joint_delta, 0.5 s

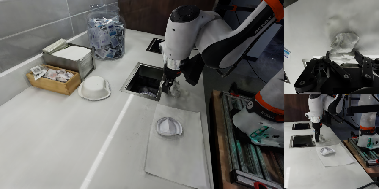R joints -39 -3 44 -154 -33 144 42, 381 -20 29, -5 -36 -93, 15 92 -36, 72. Camera 379 516 416, 17 -73 -66, -94 -32 10

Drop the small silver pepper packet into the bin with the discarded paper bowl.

R514453482484616510381460
